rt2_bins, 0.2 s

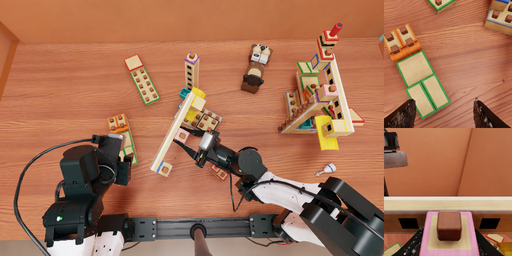R 243 60 234, 44 88 16, 86 -47 20, 31. L 207 229 175, 64 -14 -75, -21 -98 0, 52. Camera 60 34 796, 34 -1 -94, -3 -100 0

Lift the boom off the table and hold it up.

0 120 137 127 122 105 144 255 123 123 125 123 147 107 119
